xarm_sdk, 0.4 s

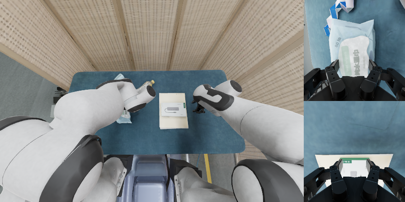R 476 -261 97, -3 25 -97, -99 -11 0, 55. L 393 236 78, -17 58 -79, 22 -76 -61, 67. Camera 199 10 870, 34 5 -94, 12 -99 0
right.set_servo_cartesian([475.6, -260.7, 97.3, 180.0, 14.4, -83.8])
right.set_gripper_position(549)
left.set_servo_cartesian([393.4, 236.3, 78.1, -142.5, 0.1, 16.2])
left.set_gripper_position(675)

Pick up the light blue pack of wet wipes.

right.set_servo_cartesian([475.7, -260.8, 97.3, 180.0, 14.5, -83.8])
left.set_servo_cartesian([400.5, 218.1, 81.8, -129.2, 0.2, 27.7])
left.set_gripper_position(274)
